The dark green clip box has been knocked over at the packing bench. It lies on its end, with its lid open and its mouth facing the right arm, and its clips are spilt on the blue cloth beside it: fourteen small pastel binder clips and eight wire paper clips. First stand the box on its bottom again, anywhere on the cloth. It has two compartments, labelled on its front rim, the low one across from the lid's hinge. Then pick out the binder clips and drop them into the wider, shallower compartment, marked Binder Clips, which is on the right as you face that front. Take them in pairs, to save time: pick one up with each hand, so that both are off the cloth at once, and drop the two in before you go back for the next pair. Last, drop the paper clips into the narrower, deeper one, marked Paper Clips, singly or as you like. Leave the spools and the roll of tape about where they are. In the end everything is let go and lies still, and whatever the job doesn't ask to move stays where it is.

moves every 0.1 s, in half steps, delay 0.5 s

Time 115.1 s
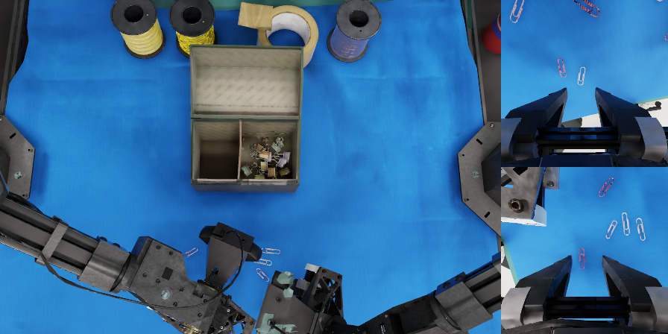C576 R515688237455588516534501594033 L484688232493599485592500461034

R498498498
hold
hold
hold
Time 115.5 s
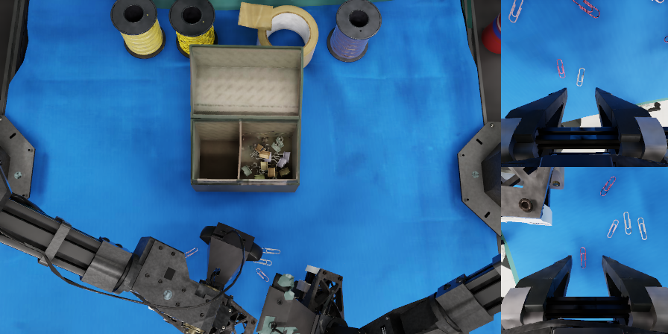C576 R515688236454588516533501594033 L485689232493599485592501462034

R501506496500500498500 L498506500500500502488
R503514493497500496500 L494514503503500504488
R503520493 L494522503503500504492
R502520498 L498522502
R500518498 L498518500
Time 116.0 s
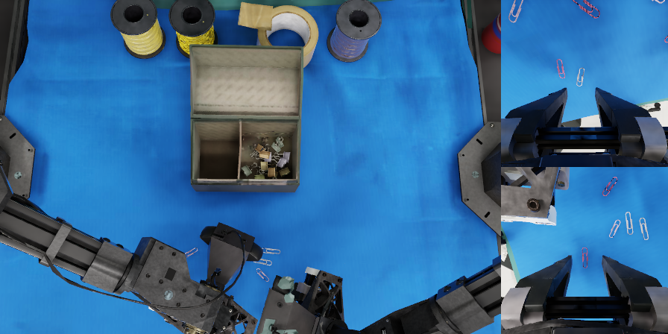C576 R515688236454587516533501594033 L485689232493599486592501462034

R500518500 L498520500
R503520504502500498500 L498520500
R500518502 L496520501
R500516502 L496520501
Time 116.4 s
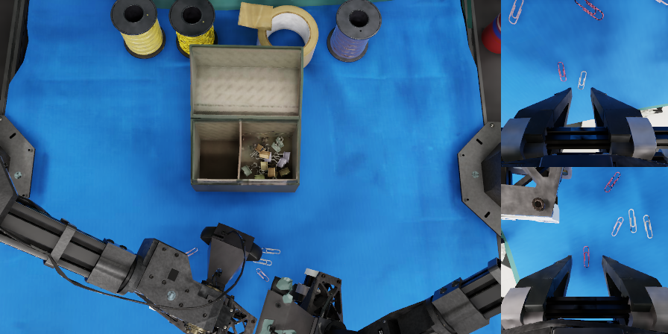C576 R515690235455588515533501594033 L484691232491599486593503462022

R500508500 L496514501
R498504500 L494510501
R500504502 L494504503
R502506502 L494504503
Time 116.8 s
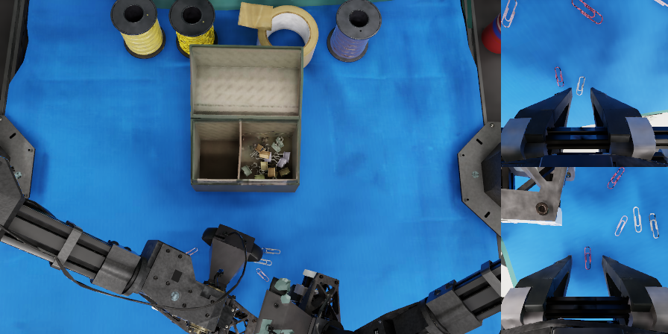C576 R515693235456588515533501594033 L485694232491599486593503463022

R502506502 L494504501
R503506504 L494504501
R500504502 L494504503
R502504502 L496504501
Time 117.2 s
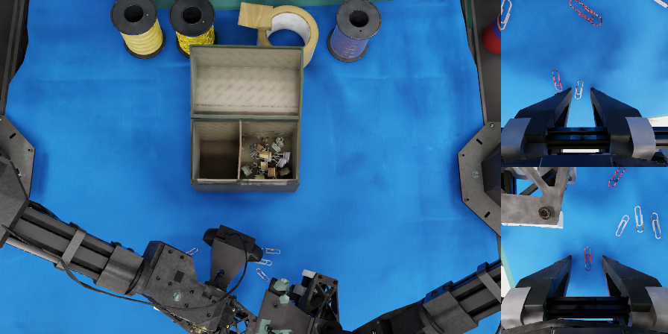C576 R515694235455588515533500594033 L485695232491599486593503463022

R502504502 L494504501
R500504502 L494504501
R500504502 L494506503
R503504504500500500467 L494504503501500504479
R503504504500500498467 L494504501502502502479
R503506506502500498480 L494504501502500502491
R503504506502500498494 L496504501
R503504504502500498494 L496504503
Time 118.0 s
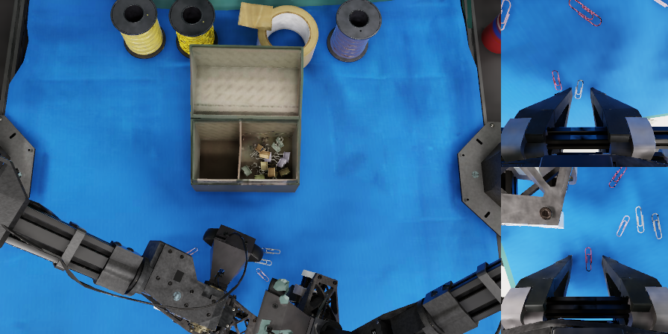C576 R515694235455588515533501594033 L485695232491599486593503462021

R503504506502500498494 L496506503
R505486507 L497488507502502500500
R508468511 L498470511501504496500
R514440524 L499444529504510487500
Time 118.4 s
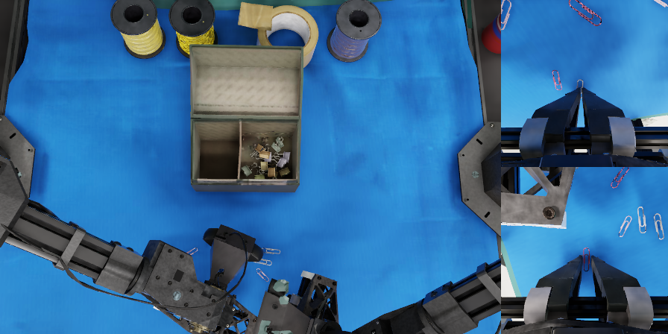C576 R514694234455588514533501594006 L485695232491599486593503463000

R516410534 L507416541502514475500
R516390554 L513398565502516467500
R513384573 L517396584502516465500
R501390597 L516404601504516465500
R492402607 L515412609506514464500
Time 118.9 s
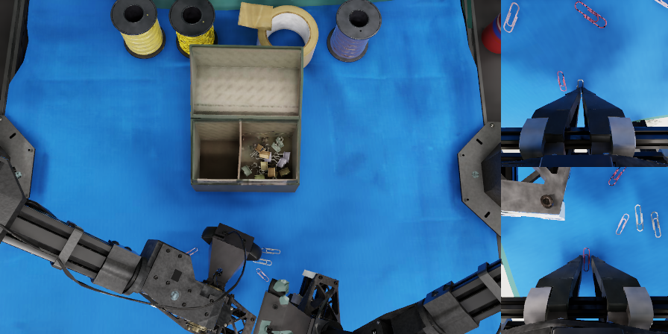C576 R516693235457589515533499595006 L483694234491599488592504461000

R481424599 L513428599505512469500
R473444590 L511442587505512473500
R471456578 L509454578506512477500
R477464553 L509466551503506483500
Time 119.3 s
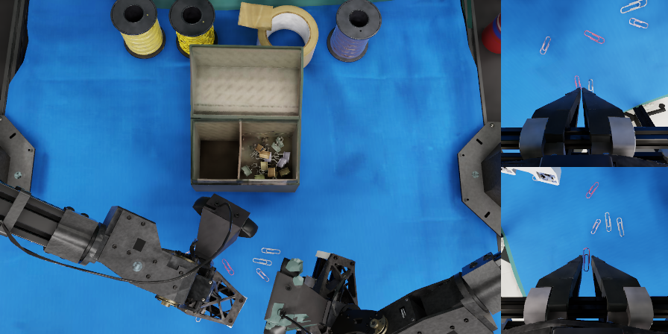C576 R518677243457589515531499595006 L484680245505599491587491451000

R466464549497502507494 L511470551503506483500
R456470552 L511470563505510481500
R444470565497502507494 L511466577506510477500
R456478552 L510472557503504481500
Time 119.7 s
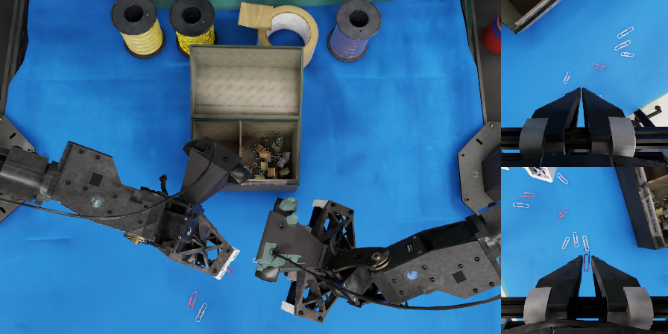C576 R515666261458589515532499595006 L485670264521598494579480442000

R456490548 L511476553503506481500
R447496548501500504494 L510482555505510481500
R437500560 L512482569506510479500
R454496549 L511484551505504483500
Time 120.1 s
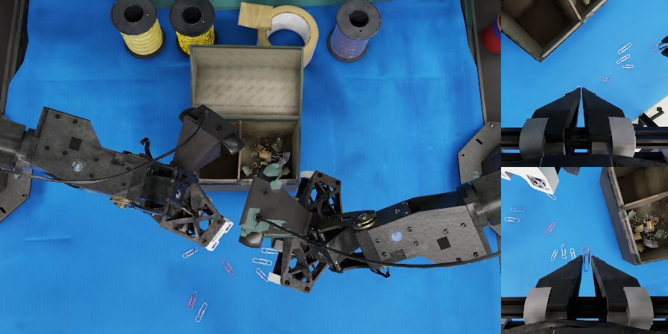C576 R510663268457589515532500595006 L485667273528596496575476438000

R455502544502502512494 L512488545506506479500
R454508540505500515494 L511492541508510476500
R459506535507498515494 L511492539506508479500
R466506536507502517494 L510494537508508476500
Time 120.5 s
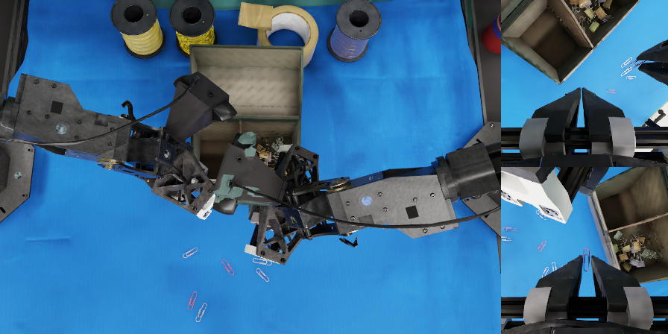C576 R503663276457589515532500595006 L485665284536593497569471433000

R469506532507502517494 L511494530510510476500
R478508524506500513494 L510494523508508478500
R488512524504502511494 L510494521509508480500
R490514524504504511494 L511494516511510482500
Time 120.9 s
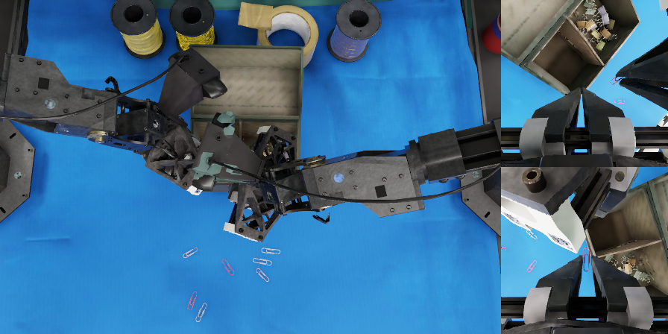C576 R496665283453587517532499595006 L486665292545589499562468428000

R493510519502504510494 L511494514509508484500
R497510517495510507494 L511496514510510488500
R497508517490518510494 L509496515510512490500
R498508514489518508494 L508496513509510492500
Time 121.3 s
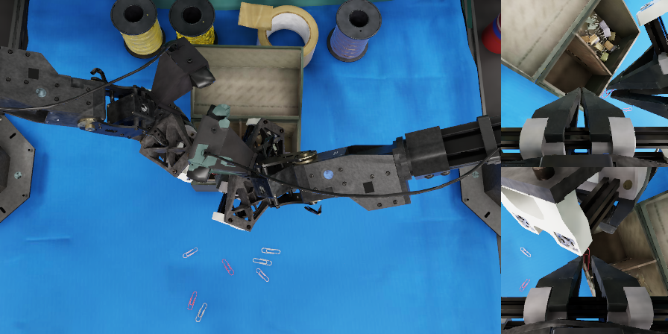C576 R491667287446582520533499594006 L486666297554584500554466423000

R499508516489516506494 L508498511509508492500
R498512514489516506494 L510498508507508495500
R501510516490514504494 L509496507505508495500
R500502512496506503494 L509496507
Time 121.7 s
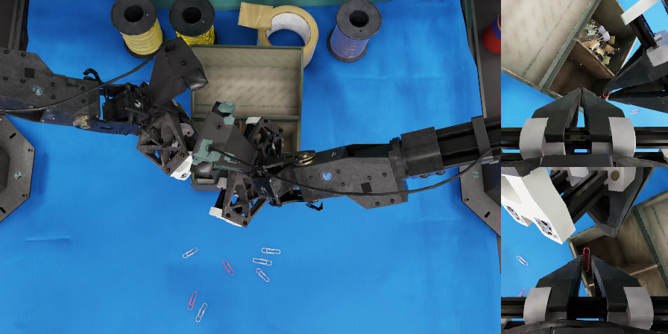C576 R489669289442579522538502593006 L487667299559581502546468417000

R502500510 L509496505
R501498506 L509496503
R501498508 L509496503
R503500506 L509496503
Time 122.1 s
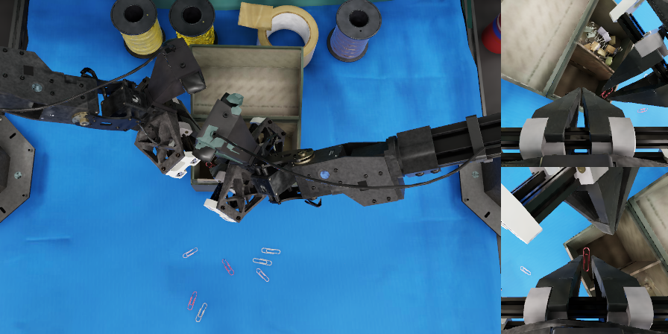C576 R489671291441578522547510588006 L487667300561580502540471413000

R503498506 L507496503
R501498506 L507496503
R500496502 L507496503
L504496501
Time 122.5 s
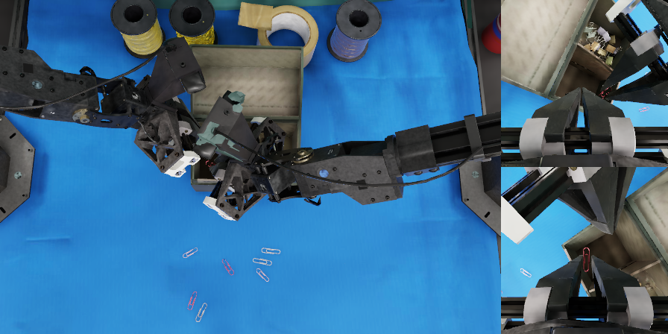C576 R489672291441578522548511587006 L487667300561579501539472412000

L504494501
R498496500 L504494501
R500496500 L502496500
R500496500
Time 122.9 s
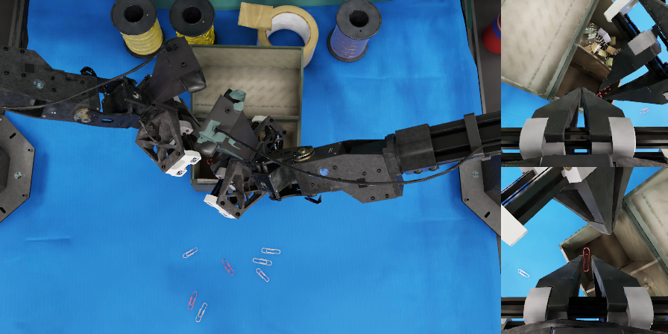C576 R489672292442578523548511587006 L487667301561579501539472412000

R500496500
R498496500
R498496500
R498494500
R498496500
